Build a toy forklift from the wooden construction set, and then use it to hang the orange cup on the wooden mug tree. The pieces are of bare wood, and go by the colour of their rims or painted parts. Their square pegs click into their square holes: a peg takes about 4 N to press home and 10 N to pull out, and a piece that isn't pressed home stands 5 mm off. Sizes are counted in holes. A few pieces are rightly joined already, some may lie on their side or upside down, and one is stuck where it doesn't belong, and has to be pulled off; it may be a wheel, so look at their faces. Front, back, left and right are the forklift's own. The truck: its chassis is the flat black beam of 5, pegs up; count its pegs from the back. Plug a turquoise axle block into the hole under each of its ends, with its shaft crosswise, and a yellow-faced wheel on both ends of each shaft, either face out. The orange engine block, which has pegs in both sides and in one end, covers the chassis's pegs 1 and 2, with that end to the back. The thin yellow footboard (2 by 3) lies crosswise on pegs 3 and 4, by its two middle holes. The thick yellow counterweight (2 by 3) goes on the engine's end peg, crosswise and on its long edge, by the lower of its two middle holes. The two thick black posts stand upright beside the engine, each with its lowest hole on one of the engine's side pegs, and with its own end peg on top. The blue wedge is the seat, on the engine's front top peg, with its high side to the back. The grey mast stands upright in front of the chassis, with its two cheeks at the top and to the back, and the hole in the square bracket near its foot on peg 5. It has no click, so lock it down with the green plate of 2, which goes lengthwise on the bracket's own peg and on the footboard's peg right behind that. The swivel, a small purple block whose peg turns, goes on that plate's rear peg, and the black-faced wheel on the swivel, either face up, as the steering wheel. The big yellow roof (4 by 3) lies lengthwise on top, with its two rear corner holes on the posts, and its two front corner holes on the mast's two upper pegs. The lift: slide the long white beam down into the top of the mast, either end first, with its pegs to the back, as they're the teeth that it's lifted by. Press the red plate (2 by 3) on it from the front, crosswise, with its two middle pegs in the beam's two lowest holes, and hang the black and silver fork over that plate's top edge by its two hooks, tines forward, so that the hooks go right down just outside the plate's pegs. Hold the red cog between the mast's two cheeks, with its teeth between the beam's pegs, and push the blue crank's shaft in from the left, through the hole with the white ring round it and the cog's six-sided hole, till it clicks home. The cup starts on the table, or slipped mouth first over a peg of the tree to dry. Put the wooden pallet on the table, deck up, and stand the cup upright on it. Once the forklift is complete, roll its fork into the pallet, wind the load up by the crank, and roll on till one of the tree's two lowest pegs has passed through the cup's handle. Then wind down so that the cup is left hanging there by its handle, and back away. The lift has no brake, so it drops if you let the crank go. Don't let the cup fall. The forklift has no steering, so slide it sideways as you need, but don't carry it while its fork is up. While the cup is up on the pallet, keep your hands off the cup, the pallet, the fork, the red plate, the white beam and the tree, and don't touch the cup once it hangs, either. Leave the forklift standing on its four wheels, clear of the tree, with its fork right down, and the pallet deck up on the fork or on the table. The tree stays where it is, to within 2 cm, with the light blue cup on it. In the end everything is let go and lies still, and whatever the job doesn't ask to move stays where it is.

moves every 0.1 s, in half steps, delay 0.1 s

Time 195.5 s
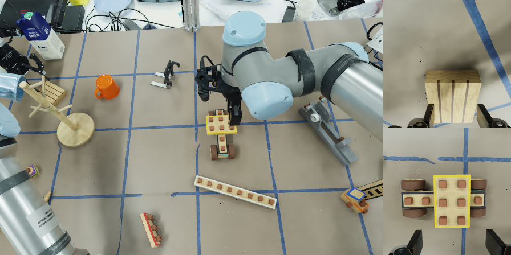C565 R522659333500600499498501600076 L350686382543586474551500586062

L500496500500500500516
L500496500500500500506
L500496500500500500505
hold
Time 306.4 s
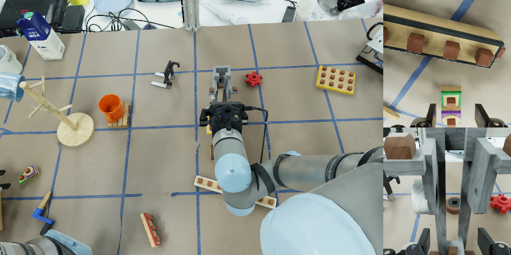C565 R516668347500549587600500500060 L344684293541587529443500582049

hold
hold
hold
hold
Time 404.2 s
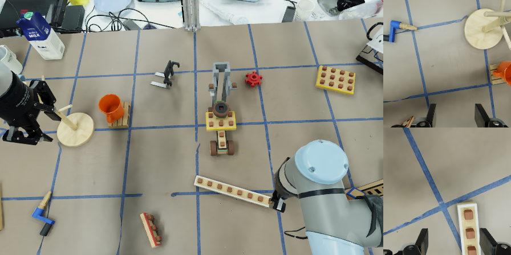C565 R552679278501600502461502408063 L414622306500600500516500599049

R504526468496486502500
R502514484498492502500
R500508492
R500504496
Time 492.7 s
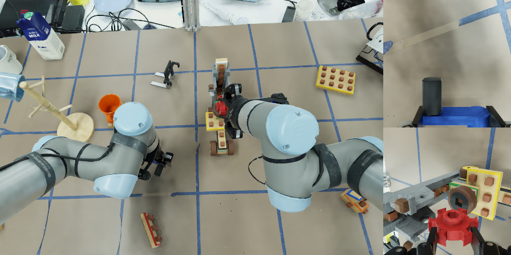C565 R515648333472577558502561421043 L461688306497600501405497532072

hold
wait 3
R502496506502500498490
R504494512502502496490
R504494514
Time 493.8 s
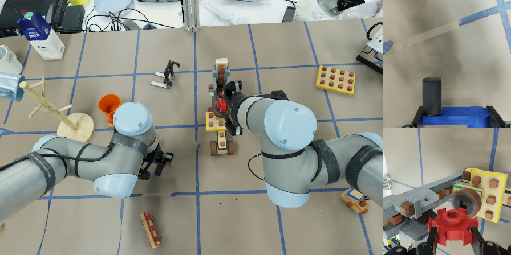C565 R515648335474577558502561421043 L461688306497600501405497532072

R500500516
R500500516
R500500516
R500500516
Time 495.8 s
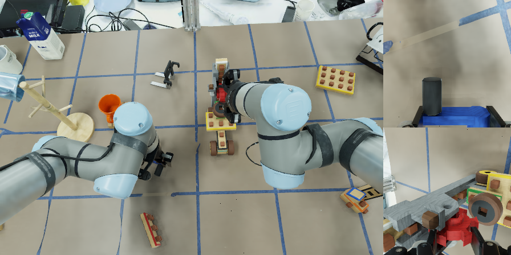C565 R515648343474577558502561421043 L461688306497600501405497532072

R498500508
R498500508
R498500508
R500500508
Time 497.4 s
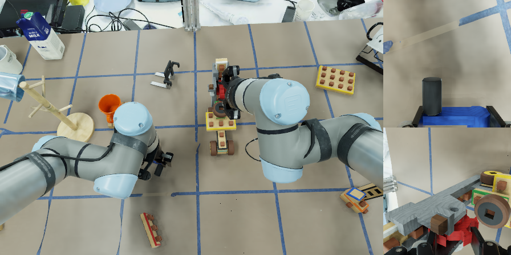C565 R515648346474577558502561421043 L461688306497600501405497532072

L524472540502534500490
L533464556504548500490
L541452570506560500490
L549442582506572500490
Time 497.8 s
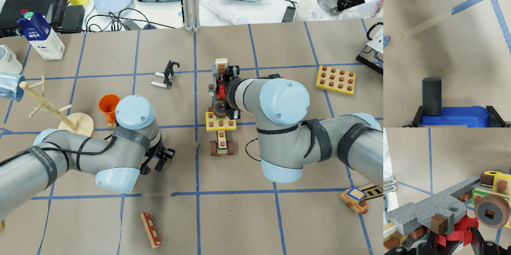C565 R515648346474577558502561421043 L463684311497600503410496544072

L555434589508580500490
L561426595508586500490
L565422595508590502490
L567418595508592502490
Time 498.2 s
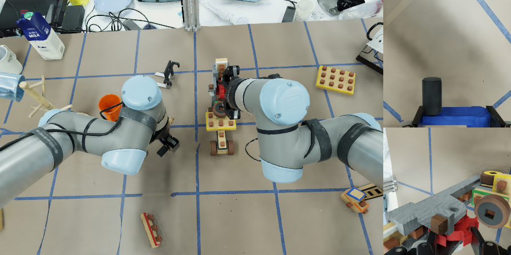C565 R515648346474577558502561421043 L469677321499600507428494569072

L567416591510592504490
L565418585510590504490
L563420577510584506490
L557428567510576506490
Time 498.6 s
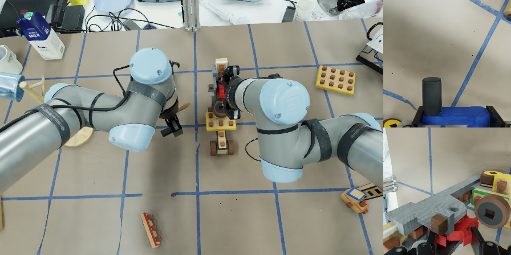C565 R515648346474577558502561421043 L477666333501599511459490591072

L551436557508566506490
L540448546506554504490
L530462534504540504490
L520478520502526502490
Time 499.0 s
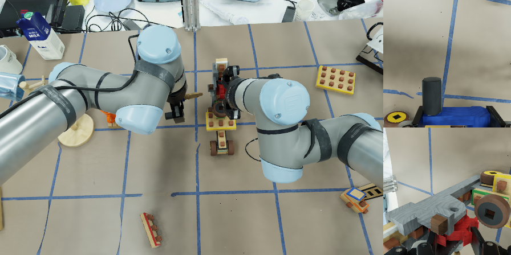C565 R515648346474577558502561421043 L483658340502599514487486598072

L512488512500516502490
L508496506500508500490
L504500502
hold
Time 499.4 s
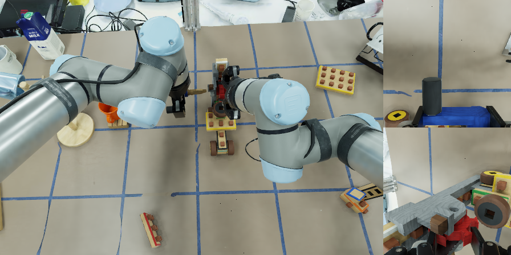C565 R515648346474577558502561421043 L485655342503599515495485599072

L502504500
hold
hold
hold
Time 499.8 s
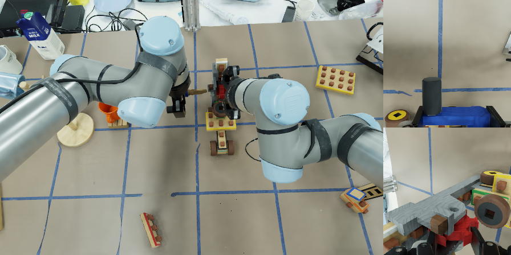C565 R515648346474577558502561421043 L485656342503599515496485599072

hold
hold
R500502500
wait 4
L506500500498500502490
L514500498496502502490
L520498500
L522498500
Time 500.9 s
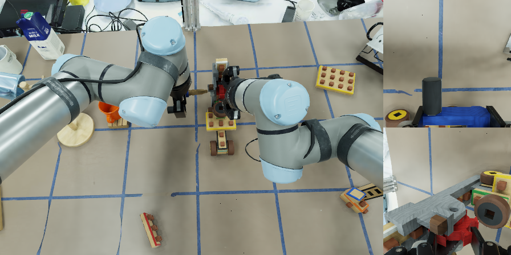C565 R515648346474577558502561421043 L486656342503599514496486599072

L522500500
L522500500
L522500502
L524500502
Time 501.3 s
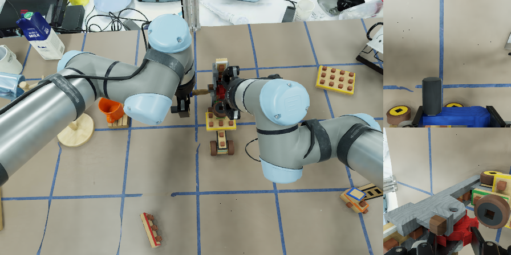C565 R515648346474577558502561421043 L489656342503599513497487599072

L524500502
L524500502
L522500500
L522500500
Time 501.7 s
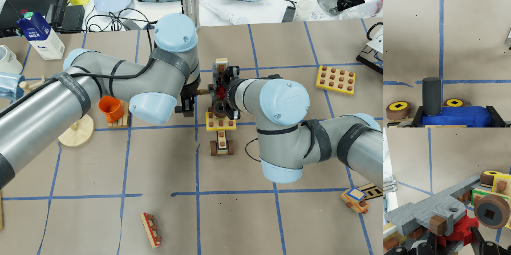C565 R515648346474577558502561421043 L491656342503599513497487599072

L522500500
L522500502
L520500502
L518500502
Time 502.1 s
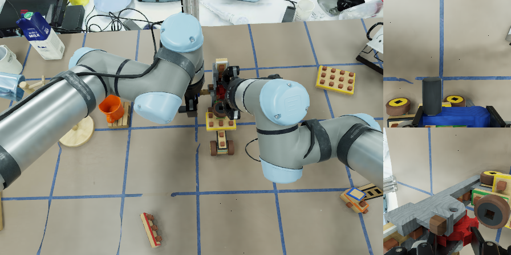C565 R515648346474577558502561421043 L494656342502599513497487599072

L514500502
L512500500
L510498500
L510498500
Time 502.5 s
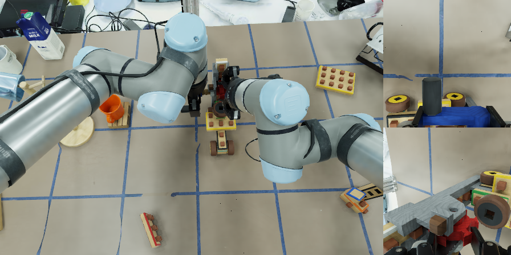C565 R515648346474577558502561421043 L495656342502599513497487599072

L510498500
L510498500
L510498500
L510498500
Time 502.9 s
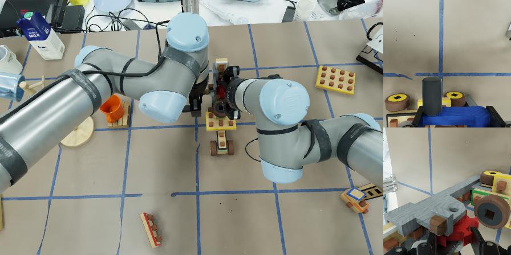C565 R515648346474577558502561421043 L496656342502599513497487599072

L512500498
L512500498
L512500498
L514500498
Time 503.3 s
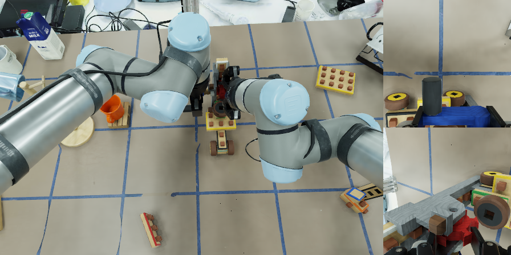C565 R515648346474577558502561421043 L497656342502599513496487599072

L514500498
L514500498
L512500498
L514500498
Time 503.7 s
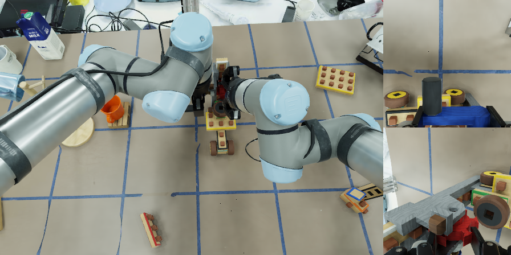C565 R515648346474577558502561421043 L498656342502599513496487599072

L514500498
L516500498
L500500500
L500500500
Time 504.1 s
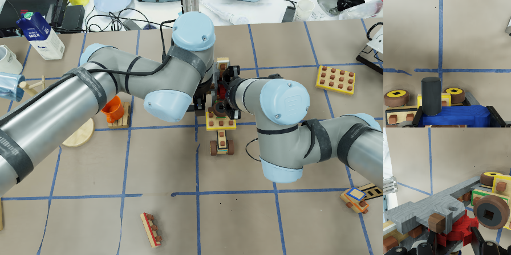C565 R516648346474577558502561421043 L499656342502599513496487599072

R496500498
R496500498
R496500498
R498500498
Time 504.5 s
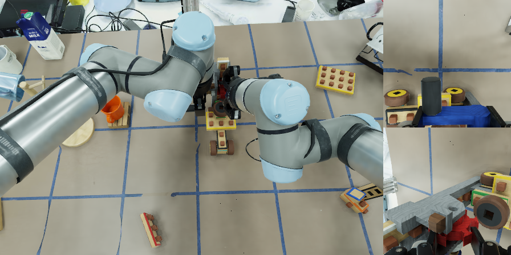C565 R516648346474577558502561421043 L499656343502599513497487599072

R498500498498498500514
hold
hold
hold
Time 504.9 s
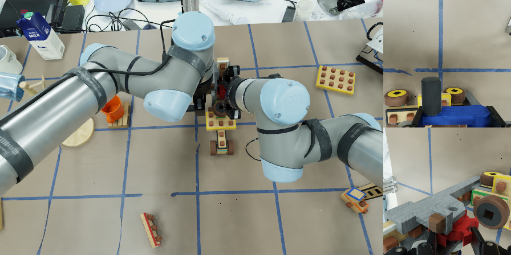C565 R516648346474577558502561420043 L499656343502599513497487599072

hold
R498496500500500500491
R498496500500500500490
R498496500500500500490
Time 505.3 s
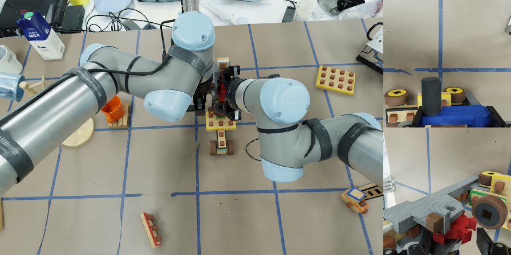C565 R515649346474578557502560420057 L499656343502599513497487599072

R498496500502500500490
R500498500502500500495
hold
hold
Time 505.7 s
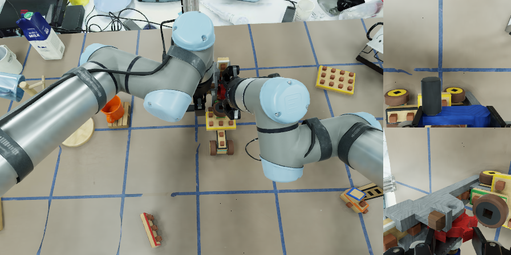C565 R515648346474578558502560420047 L499656343502599513497487599072

hold
hold
hold
hold
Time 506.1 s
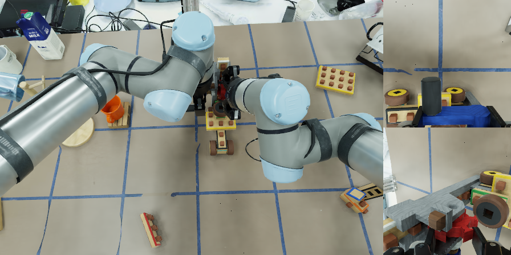C565 R515648346474577558502561420047 L499656343502599513497487599072

hold
R506476490
R512450478
R518426468
R522410462502502500500
R522382462502502500460
R520358464500502500460
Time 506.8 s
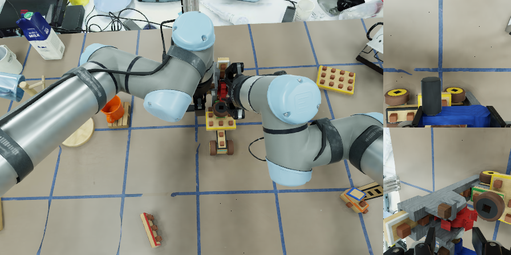C565 R517641343474577558502561420047 L499656343502599513497487599072

R516336466500502500460
R516322468
R510360476500500500461
R510358476500500500476
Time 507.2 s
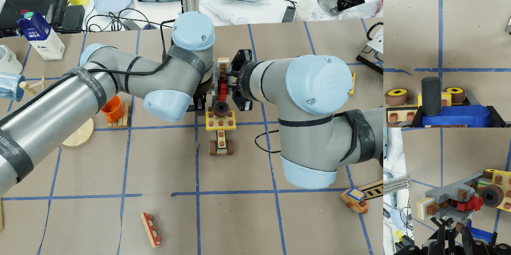C565 R519623339475577558502561421017 L499656343502599513497487599072

R510352476500500500491
R512338474500500500493
R512324472
R510362478
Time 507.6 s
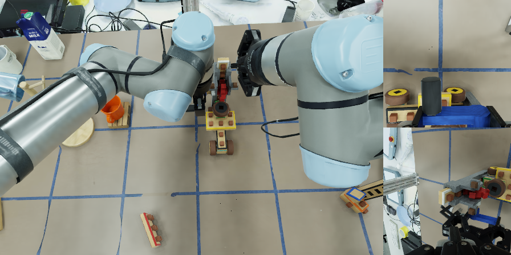C565 R520605336475577558502561420000 L499656343502599513497487599072

R510358476
R510352476
R508382480
R506414486
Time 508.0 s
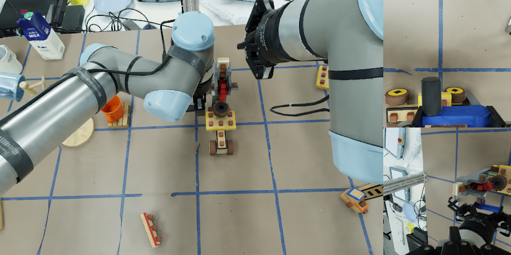C565 R521587333475577558502561420000 L499656343502599513497487599072

R504450490
R502474496
R502486498
R500494500
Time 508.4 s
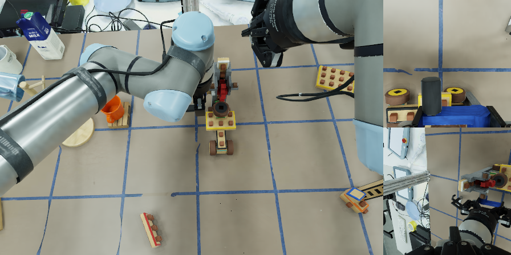C565 R522579332475577558502561420000 L499656343502599513497487599072

hold
hold
hold
R500504500
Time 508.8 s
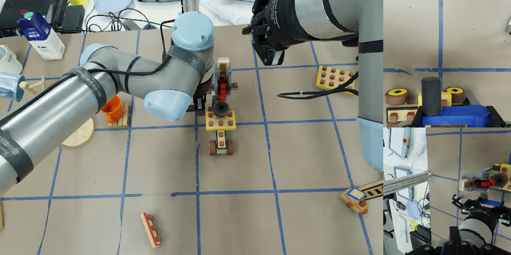C565 R522578332475577558502561421000 L499656343502599513497487599072

R500504500
R500504500
hold
hold
hold
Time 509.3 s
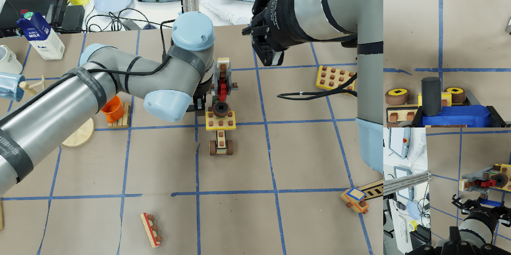C565 R522579332475577558502561421000 L499656343503599513497487599072

R500508504496502502500
R500528512486506508500
R502560524470514516500
R504598538450526527500
R506632548428540535500
R513662554408554543500
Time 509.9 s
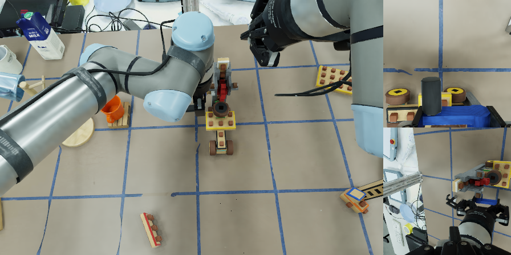C565 R522586334473582551494551414000 L499656342503599513497487599072

R517682554391568551500
R525694552377582555500
R528694548365594557500
R534686546355602555500
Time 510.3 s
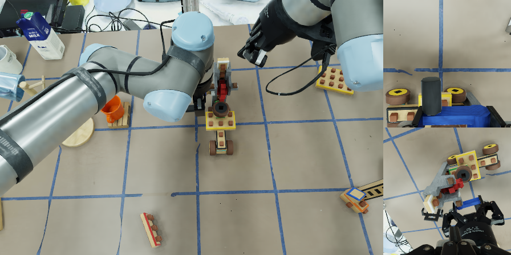C565 R524607340465591521464508407000 L499656342503599513497487599072

R538670546351608552500
R542652548346610548500
R547634550348608542500
R549614554354604537500
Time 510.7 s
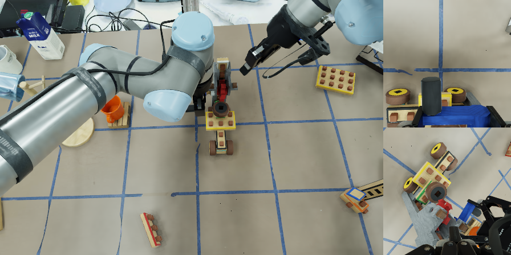C565 R528629346446583486435448445000 L499656342503599513497487599072

R551596553366594531500
R549578554382582527500
R542562548402566521500
R532544538426548515500
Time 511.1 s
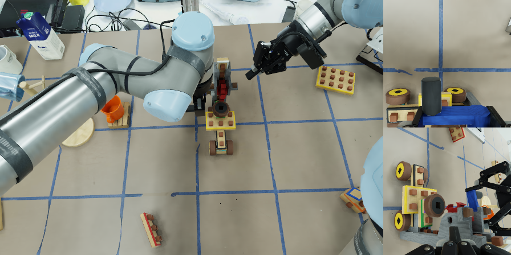C565 R534641352426560470435425510000 L499656342503599513497487599072

R522528526452530510500
R514516516472518506500
R508508508486510502500
R504504504494504500500
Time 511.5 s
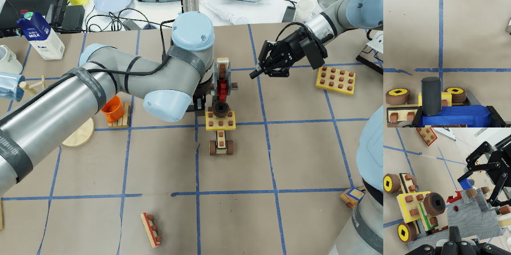C565 R537645355418549469443427538000 L499656342503599513497487599072

hold
hold
hold
hold
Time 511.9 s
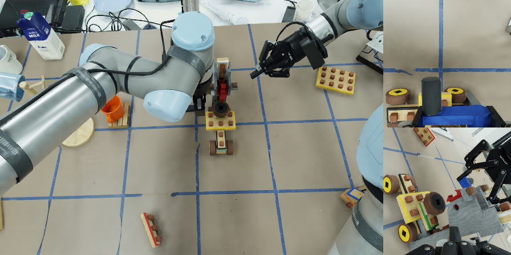C565 R537646356418548470443428540000 L499656342503599513497487599072

R480512494
R440536479
R418548471
R426540473
R446526479
R468512486
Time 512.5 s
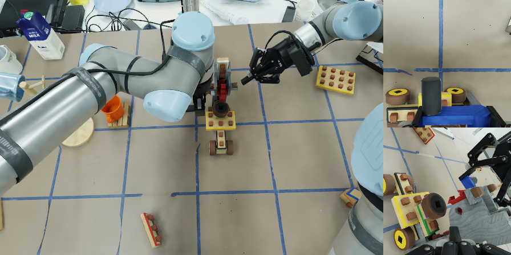C565 R530651353418548469443428540000 L499656342503599513497487599072

R482504492
R490500496
R494498498
R496496498
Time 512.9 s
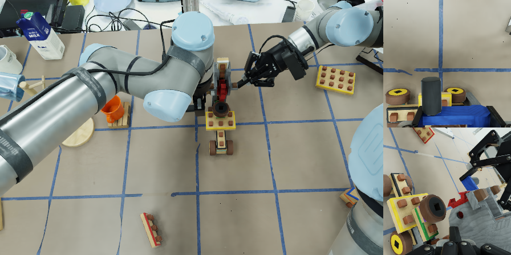C565 R527652352418548469443428540000 L499656342503599513497487599072

hold
hold
hold
hold
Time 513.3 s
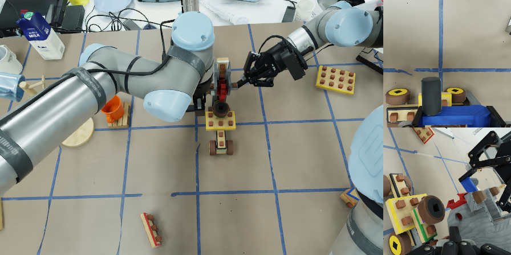C565 R527652352418548470443428540000 L499656342503599513497487599072

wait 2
R498502500
R496500500
R494500500
R492500498500502500500
R490500498
R490500498
R490500498
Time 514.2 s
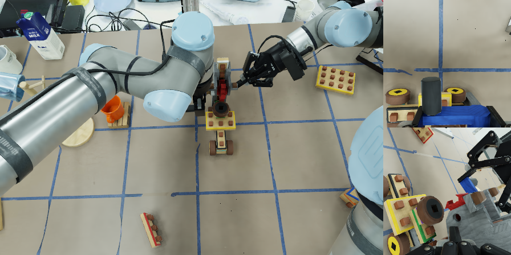C565 R526651352418548470443428540000 L499656342503599513497487599072

R490500498
R490500498500502498500
R492500498
R492500498
